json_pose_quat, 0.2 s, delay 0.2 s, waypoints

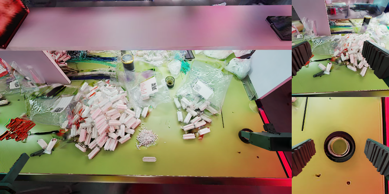R 486 -373 56, 43 0 -90, 0 -100 0, 80. L 356 465 262, 92 -2 -38, -2 -100 -2, 80. Camera 324 83 658, 50 2 -87, 2 -100 -2
{"right": {"position": [0.486, -0.373, 0.056], "rotation": [0.001, -0.975, 0.000, -0.220], "gripper": 0.080}, "left": {"position": [0.356, 0.465, 0.262], "rotation": [0.000, -0.831, 0.014, -0.555], "gripper": 0.080}}

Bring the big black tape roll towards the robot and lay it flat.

{"right": {"position": [0.486, -0.374, 0.039], "rotation": [0.001, -0.976, -0.002, -0.220]}, "left": {"rotation": [0.001, -0.831, 0.014, -0.556]}}
